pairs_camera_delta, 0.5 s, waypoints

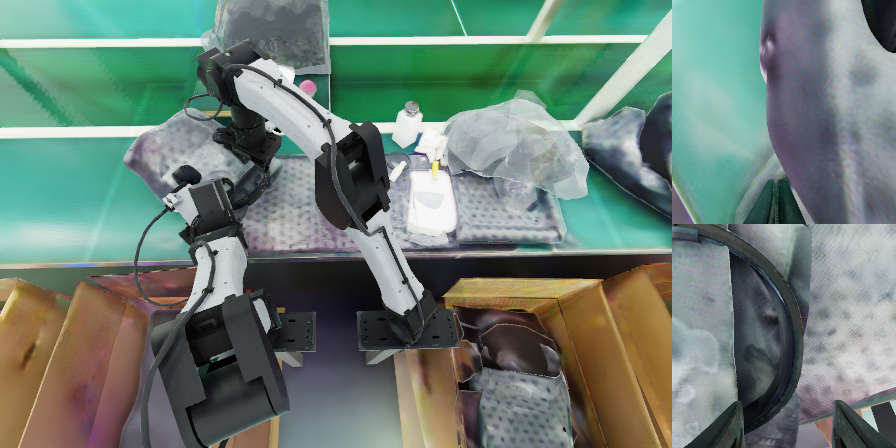R -177 -133 682, -15 41 90, 88 47 -8, 45. L -313 1 703, -64 -10 76, 60 -68 42, 2. Camera 701, 1 -47 -88

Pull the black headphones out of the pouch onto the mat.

R: position x=-8 y=+10 z=+12 rotation rx=-1.1 ry=+1.7 rz=+0.2 grip=-1 | L: position x=+0 y=+12 z=+24 rotation rx=-0.8 ry=+2.6 rz=-3.2 grip=-2
